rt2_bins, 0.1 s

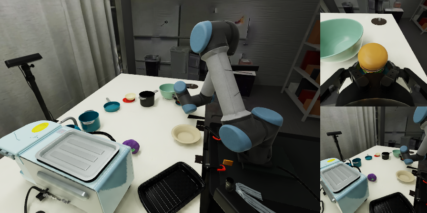R 394 -422 23, -1 -72 -70, -100 1 1, 85. Camera 298 660 608, 21 -83 -51, -97 -24 0

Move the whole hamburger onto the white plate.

0 128 128 128 128 128 128 0
